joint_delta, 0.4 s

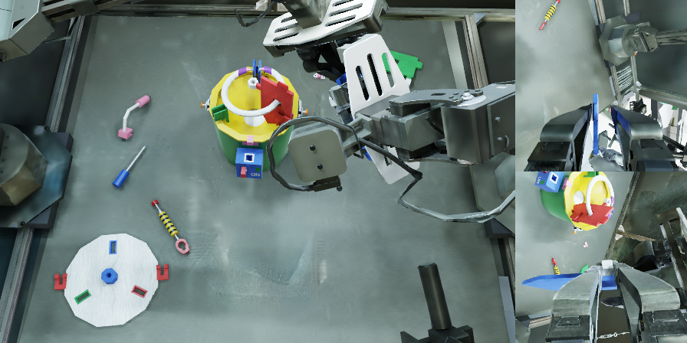R joints 29 -1 -8 -45 94 -7, -36 -82 346, 60 36 -72, 61 38 70, 10. L joints 6 21 -37 -13 68 -67, 7 -112 329, -14 -62 -77, -25 -73 63, 23. Camera -374 3 836, 44 2 -90, 3 -100 -1

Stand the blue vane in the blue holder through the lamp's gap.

R500500500500500500490 L500512500501501500501
